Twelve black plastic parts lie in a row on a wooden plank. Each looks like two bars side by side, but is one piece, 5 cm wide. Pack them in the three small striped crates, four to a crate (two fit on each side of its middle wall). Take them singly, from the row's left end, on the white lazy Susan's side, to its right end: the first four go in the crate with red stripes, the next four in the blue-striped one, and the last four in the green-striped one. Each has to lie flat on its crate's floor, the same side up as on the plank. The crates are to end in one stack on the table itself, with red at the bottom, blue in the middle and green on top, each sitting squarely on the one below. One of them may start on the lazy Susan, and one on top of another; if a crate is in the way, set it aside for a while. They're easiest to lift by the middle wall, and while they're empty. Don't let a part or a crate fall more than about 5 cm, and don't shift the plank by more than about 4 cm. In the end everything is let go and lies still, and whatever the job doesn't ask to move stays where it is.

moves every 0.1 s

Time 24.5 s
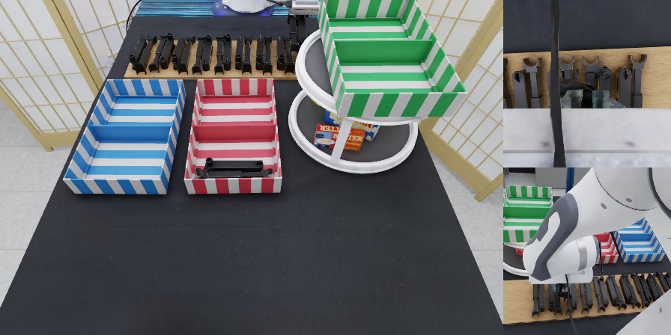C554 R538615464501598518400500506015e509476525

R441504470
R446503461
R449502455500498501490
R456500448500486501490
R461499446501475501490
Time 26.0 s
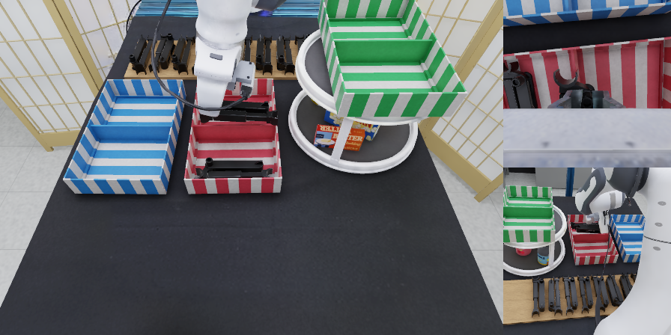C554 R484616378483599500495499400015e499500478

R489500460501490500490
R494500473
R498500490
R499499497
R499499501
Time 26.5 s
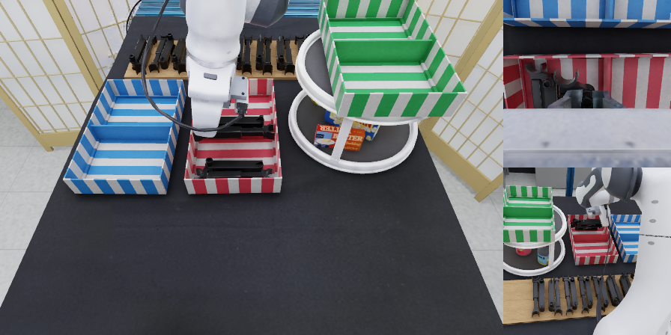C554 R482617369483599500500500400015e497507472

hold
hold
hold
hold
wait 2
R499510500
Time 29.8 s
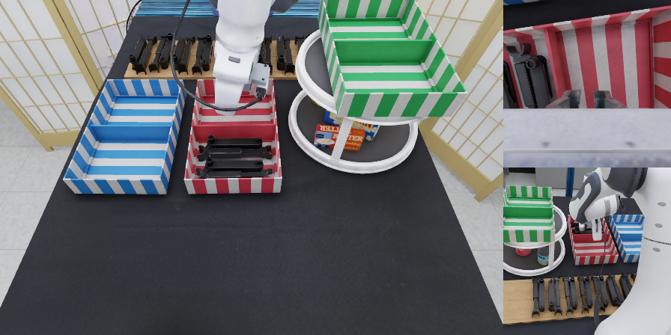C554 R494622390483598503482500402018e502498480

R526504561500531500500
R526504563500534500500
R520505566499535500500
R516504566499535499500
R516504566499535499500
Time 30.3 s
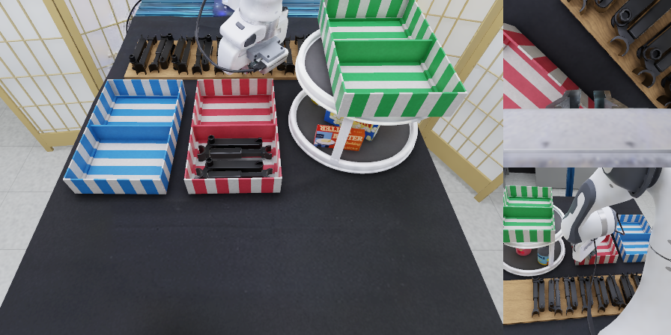C554 R505625423488598513425499433018e507487494

R518503565500535499500
R532502558500535500500
R542501552500535500500
R553500544500530499500
R555499541500526499500
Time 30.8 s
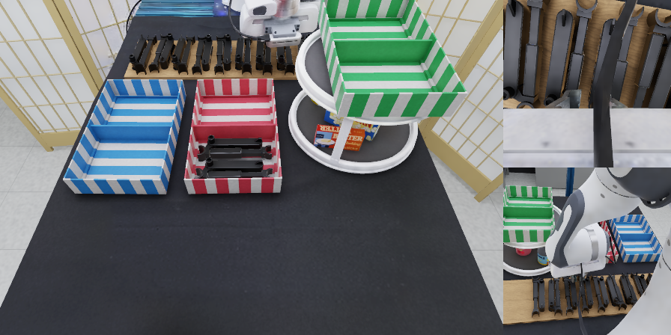C554 R526626450498598518401499490018e511481507

R556498536500516499500
R558498534500507500500
R556498529
R551499526
R535500517
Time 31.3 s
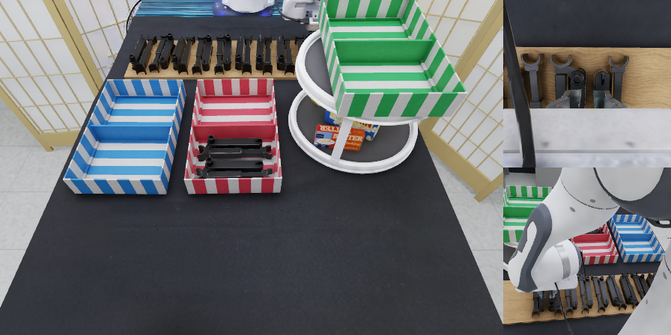C554 R554625465499598517400499501018e518480512

R523503510
R507503502
R502501501
hold
hold
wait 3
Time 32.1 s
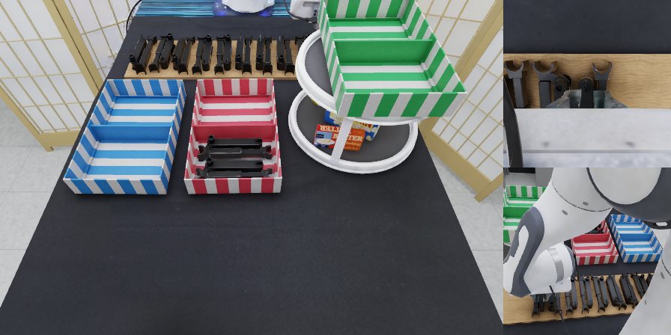C554 R558625467500598518400499501018e520481512

hold
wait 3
R500505502
R500510504
R500516503
R501519500
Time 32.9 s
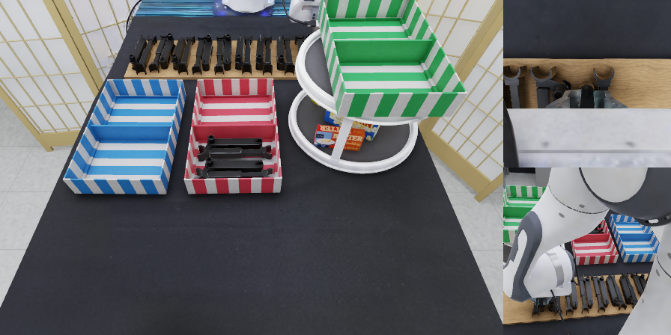C554 R557629468500598518400499501018e521482509

R501515498
R501511498
R501505499499499499482
R500503499499499499482
R500502500500500500495
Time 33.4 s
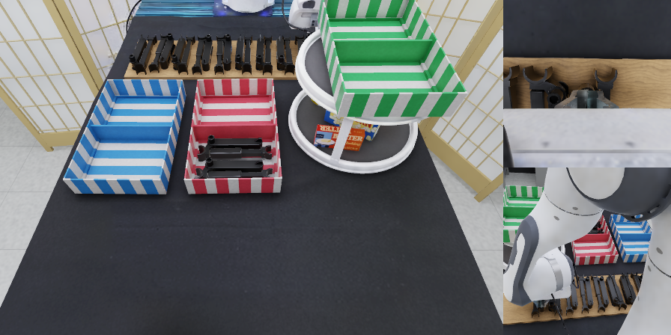C554 R557633468500598517400500500003e523484505

hold
hold
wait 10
R500494500
R500486500
R496465499
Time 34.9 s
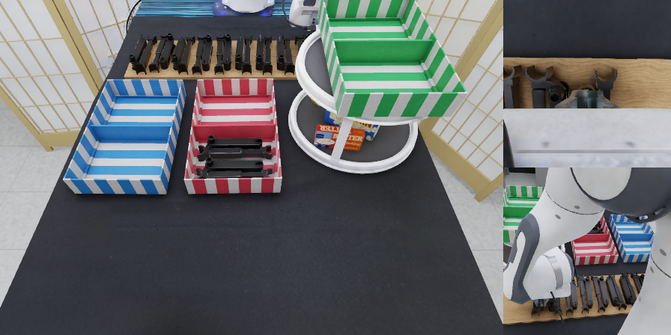C554 R558630468500598518400500500003e521483509

R491449499
R470454499
R453469498
R438489493
R436496490
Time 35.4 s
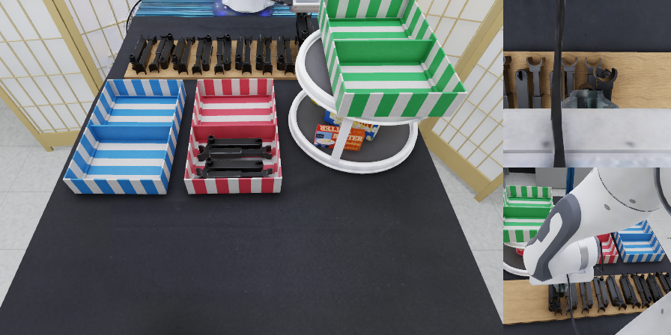C554 R537614466500598518400500501003e508476527

R438500483499498500497
R440501476499496500497
R447501463499483500497
R451503456501472500497
R461504448501465501497
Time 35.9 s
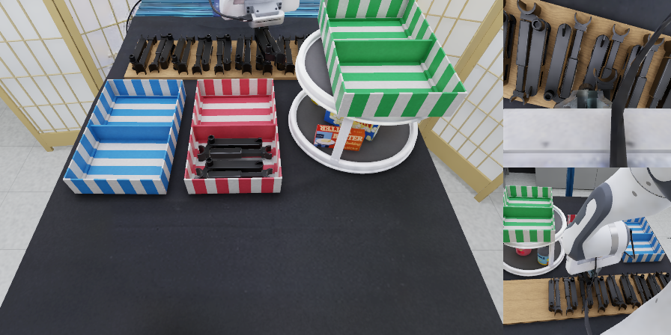C554 R508615450495598516405500470003e504477519

R466503444500461500497
R472502441500461500497
R474502439500461500497
R475502438500461500497
R476501438500461500497
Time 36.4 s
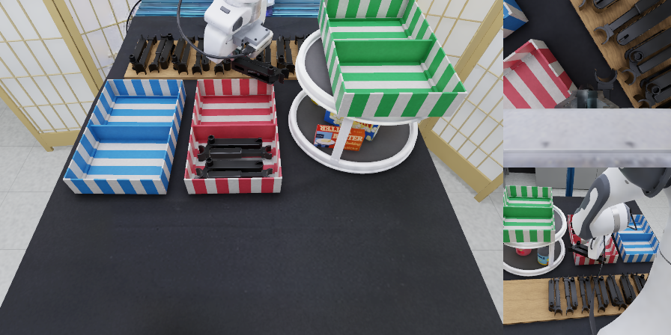C554 R493617419485598509451500413003e504485498

R477499437499461500497
R479499437499462500497
R482499441500473500497
R483498445500484500497
R489497460500492500497
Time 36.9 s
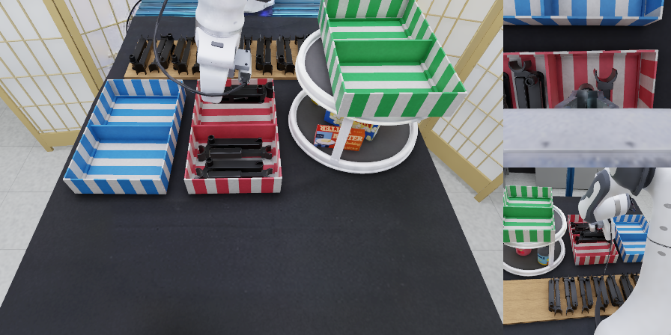C554 R483617389482598499500499400003e500495483

R494497474
R499498491
R501497497
R501498500
R501497500
R500497500
R500497500
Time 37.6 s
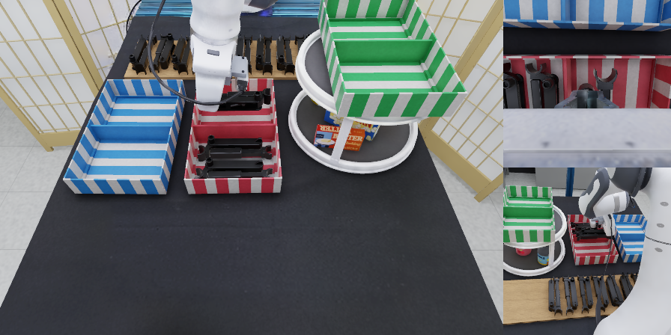C554 R482617385482598499501499400003e499498480

hold
hold
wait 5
R500510500
R499520500
R499537498
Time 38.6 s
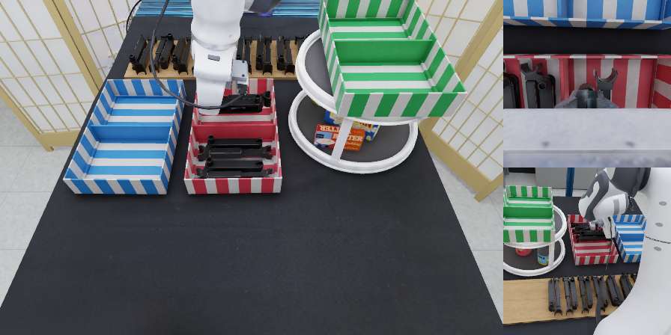C554 R482622386483599500501500400003e499500478

R499544497
R499534497
R499519498
R499504498500500501514
R499502499500500501512
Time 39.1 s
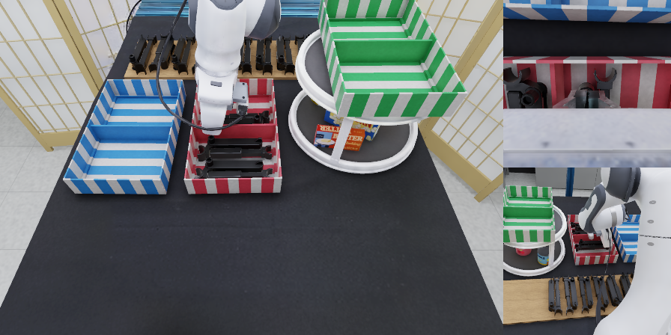C554 R482634385483599500501500400010e498507472

R499502499500500501508
hold
hold
hold
hold
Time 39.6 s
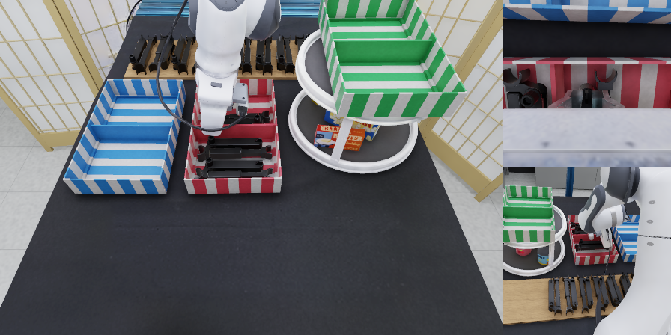C554 R481634385483598500501500400014e498506473

hold
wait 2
R500491500
R500482500
R506468509
R513462518
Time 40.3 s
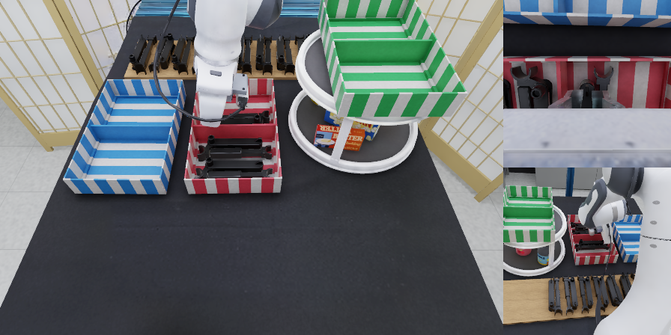C554 R483626386482598499501499400014e499502477

R528475537501506499517
R537492550501511499517
R541505559500522499509
R537503559499532500500
R531501562500536500500
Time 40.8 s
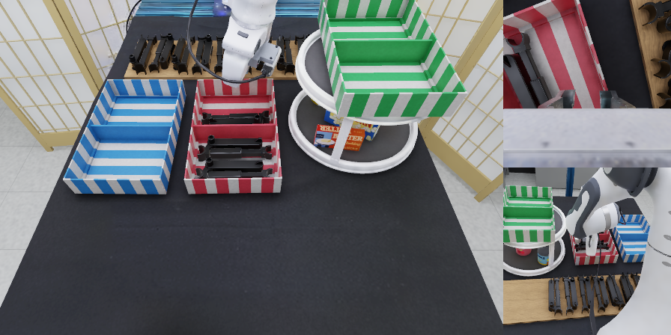C554 R501622413484598507462500408031e506489491

R529504564500537500500
R528506564500538500500
R529505563500538500500
R538503557500537499500
R546501553499538499500
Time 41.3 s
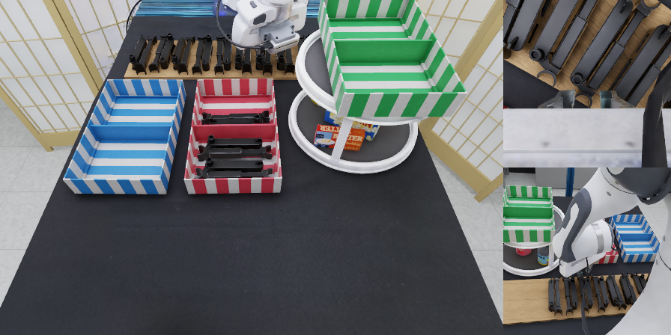C554 R518625444492598516410500456031e510482504

R553500548499537499500
R554500546500535500500
R552499541500526499500
R550499538500516499500
R534499526500508499500
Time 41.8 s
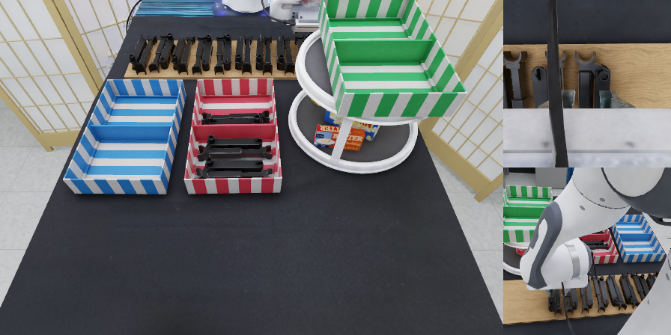C554 R545625465500599517400500503031e516479513

R521500516
R506500505
R502501503
hold
hold
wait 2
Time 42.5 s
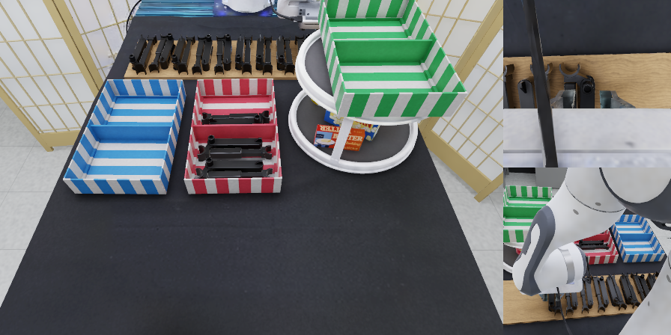C554 R549625467501598517400500504031e517480514

R500504502
R500509504
R500515503
R501518501
R501514499
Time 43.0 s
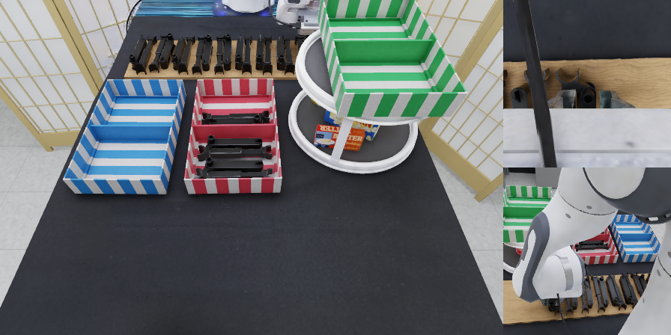C554 R549631469501598517400500504031e520482509

R501510499
R500504499500500500468
R500502499500500500468
R500500499500500500483
R500500499500500500486
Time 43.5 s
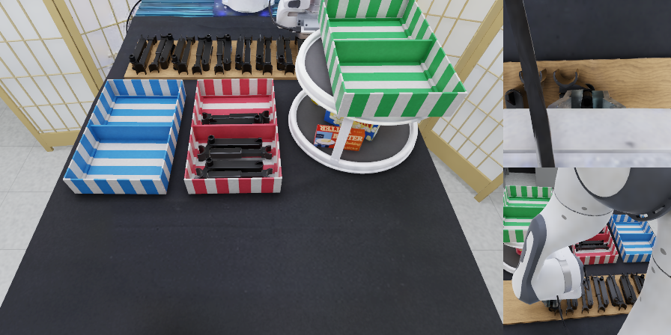C554 R549633469501599517400500504015e521483508

R500500500500500500486
R500500500500500500486
R500492500
R500484500
R496465499
R491453499
R473460494500498501490
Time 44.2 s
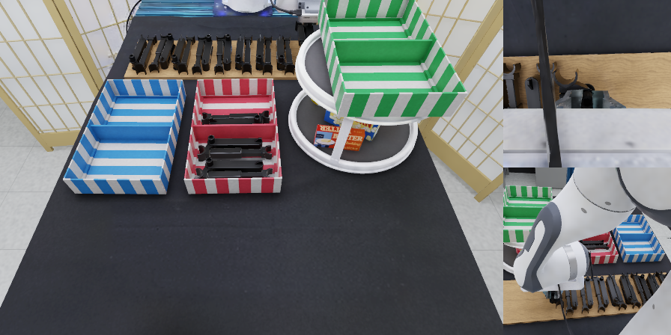C554 R546619467501599517400501503015e513478520

R459476490501496501490
R444495481501484501490
R441499476500472500490
R442501471500465500490
R445502467501461500490
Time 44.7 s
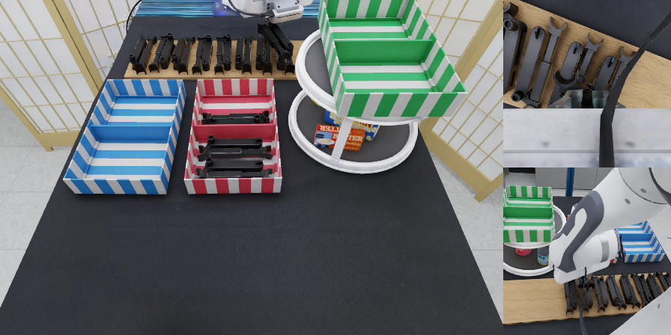C554 R518616456494599515409500459015e505476522

R453502456500460501490
R459502449500459501490
R464502446500460501490
R464502446500460500490
R464501446500460500490
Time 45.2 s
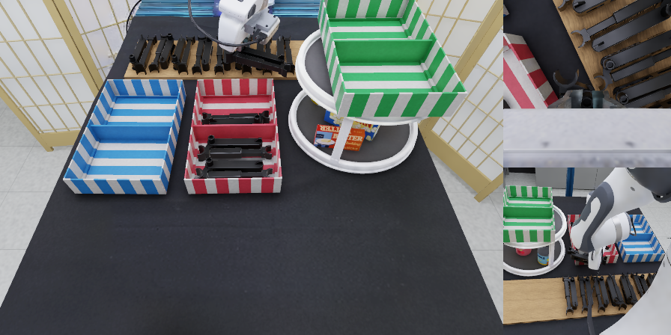C554 R497616430484599506464500407015e504481506

R464500446500462500490
R467500449500473501490
R469500453500482500490
R480501468501491500490
R489500479
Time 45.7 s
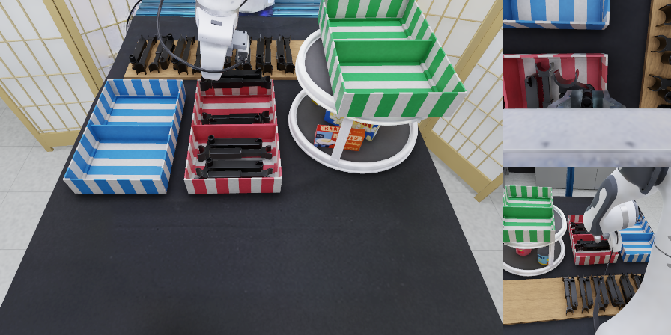C554 R482617408482598500500500400015e501488493

R498499492
R500498498
hold
hold
hold
hold
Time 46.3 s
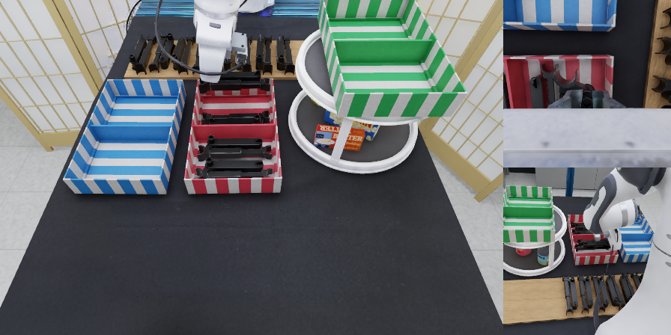C554 R481617406482598500501500400015e501489492

hold
hold
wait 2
R499510500
R499520499
R499537498
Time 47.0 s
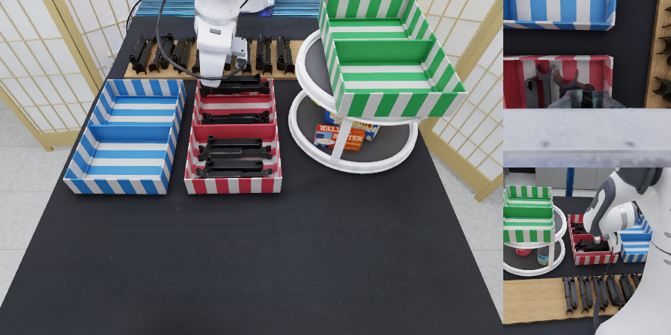C554 R481622407483599501501501400015e501490489

R499544497
R499534498
R499520498
R499504498499500500514
R499502498499500500511
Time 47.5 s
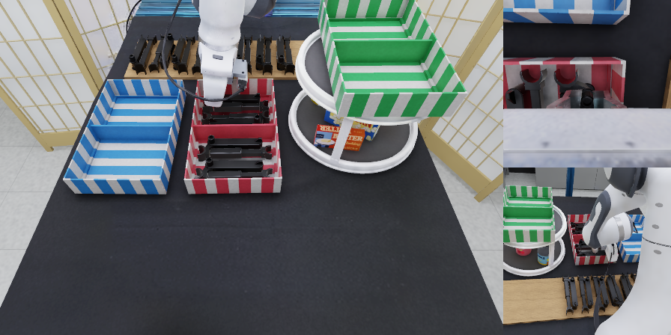C554 R481634407483599500500500400017e500497481

R499502499499500500508
R500502500
hold
hold
hold
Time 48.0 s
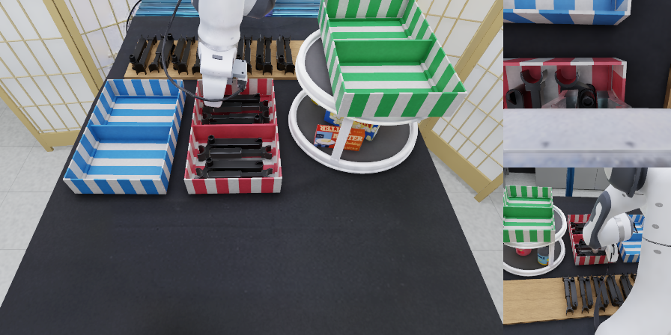C554 R481634407483599499500500400025e500497481

R500493499
R500485499
R495469498
R492460497
R477469486501500500510
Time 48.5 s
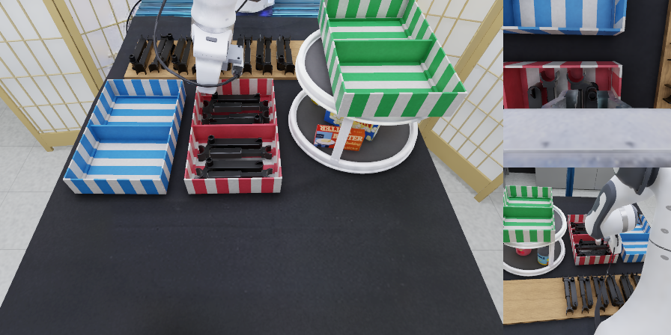C554 R478621404483598499501499400027e499493486

R467484478501500500510
R454501468501500500505
R451504465
R450507463501501493500
R451512464501502487500
